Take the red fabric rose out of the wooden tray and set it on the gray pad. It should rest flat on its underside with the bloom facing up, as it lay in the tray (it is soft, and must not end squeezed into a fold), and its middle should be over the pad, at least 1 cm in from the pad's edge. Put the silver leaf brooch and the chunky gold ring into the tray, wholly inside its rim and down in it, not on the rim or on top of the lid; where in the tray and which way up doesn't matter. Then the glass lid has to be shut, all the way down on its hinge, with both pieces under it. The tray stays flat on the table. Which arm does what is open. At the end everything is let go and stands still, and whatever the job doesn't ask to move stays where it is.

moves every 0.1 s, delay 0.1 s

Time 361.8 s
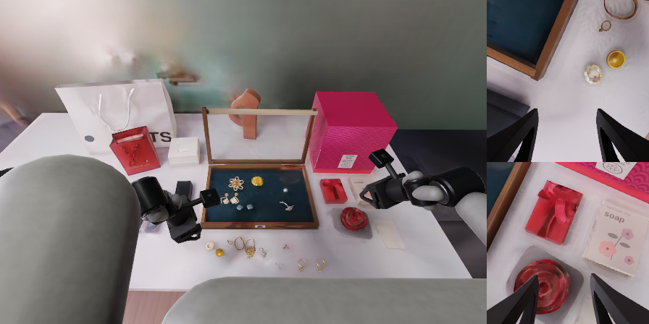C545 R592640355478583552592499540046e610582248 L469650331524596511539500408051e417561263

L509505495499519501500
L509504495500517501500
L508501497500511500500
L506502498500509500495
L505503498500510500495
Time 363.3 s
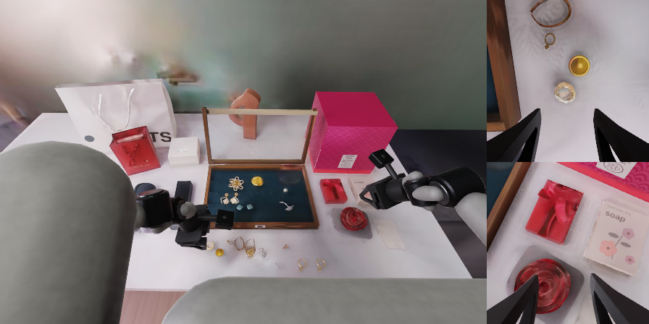C545 R592640354478583552592500540046e611582248 L476655326524597498493500400046e419560266

L501504501500497501500
L503510501500494502500
L505513501500493502500
L506513500500494501500
L504511500500496501500
L502507500
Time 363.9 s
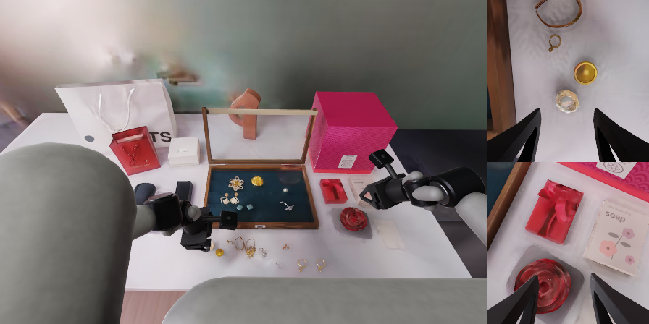C545 R592640354478583552592500540046e611582248 L477660327522598499501499400046e421565267

L501506500
L499507500500498500500
L500508500
L501507500
L501505501
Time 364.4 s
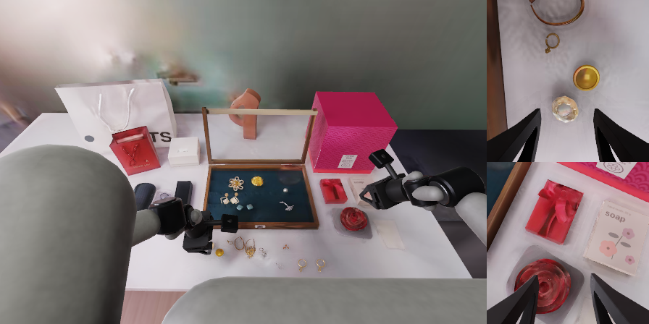C545 R592640354478583552592500540046e611582248 L477663327521598499503498400046e422567267

L500502501501500500495
L500500501501500500495
L501499502501500500490
L501499502501500500490
L500499502501500500490
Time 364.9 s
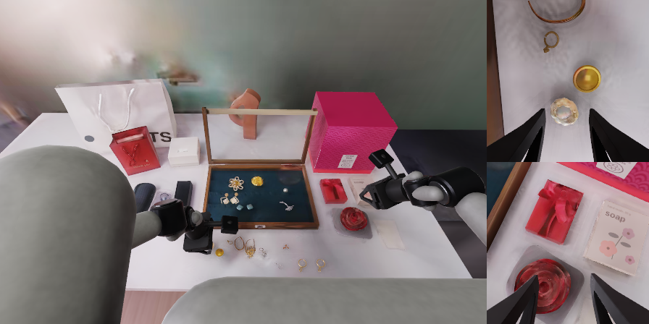C545 R592640354478583552592500540046e611582248 L477665327521598499503498400035e423568267

L499499501501500500490
L500499501501500500490
L500499500500500500490
L500499500500500500490
L500499500500500500495
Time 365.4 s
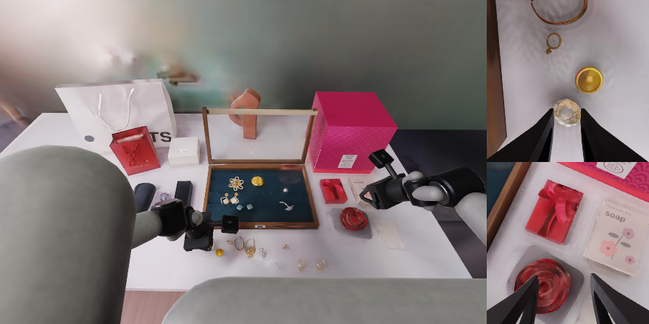C545 R592640354478583552592500540046e611582248 L477665327521598499504499400023e423568267

L500499500500500500495
L500499499500500500495
L500499499500500500505
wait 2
L502486503500500498500
L503473505501500497500
L510464513501495496500
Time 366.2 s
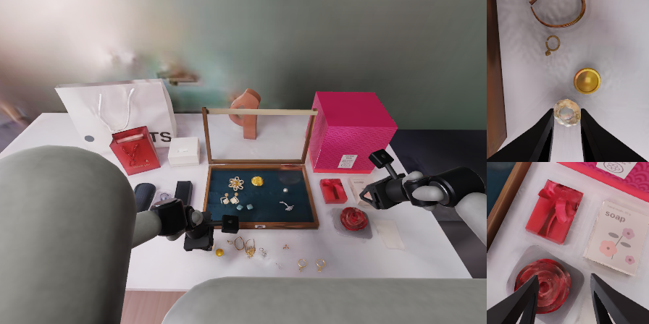C545 R592640354478583552592500540046e611582248 L478663327522597499503498400023e423568268

L514463521501490496500
L522476524501485497500
L531489523501483498500
L535495522501482497500
L534497521500482497500
